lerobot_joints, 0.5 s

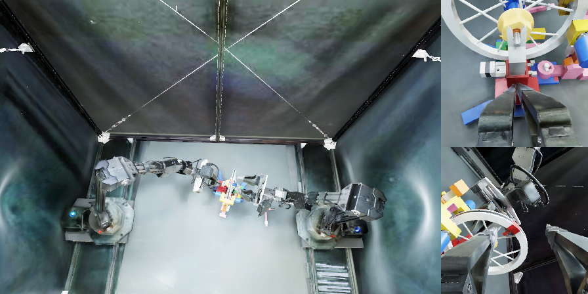R joints -25 -6 65 -12 -58 -53, 133 -92 198, 24 97 -5, 50 -8 86, 55. L joints 36 23 26 -98 40 131, 173 -10 68, -20 -83 -52, -97 24 -1, 0. Camera -202 5 1269, 43 -2 -90, 2 -100 3
{"right_j1.pos": -25.3, "right_j2.pos": -5.7, "right_j3.pos": 64.7, "right_j4.pos": -12.2, "right_j5.pos": -57.8, "right_j6.pos": -53.2, "right_grip.pos": 92, "left_j1.pos": 35.7, "left_j2.pos": 22.7, "left_j3.pos": 25.8, "left_j4.pos": -97.6, "left_j5.pos": 39.6, "left_j6.pos": 130.8, "left_grip.pos": 0}

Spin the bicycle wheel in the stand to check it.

{"right_j1.pos": -26.5, "right_j2.pos": 2.0, "right_j3.pos": 65.3, "right_j4.pos": -12.7, "right_j5.pos": -68.5, "right_j6.pos": -49.8, "right_grip.pos": 93, "left_j1.pos": 35.4, "left_j2.pos": 22.6, "left_j3.pos": 25.7, "left_j4.pos": -97.5, "left_j5.pos": 39.6, "left_j6.pos": 130.8, "left_grip.pos": 0}
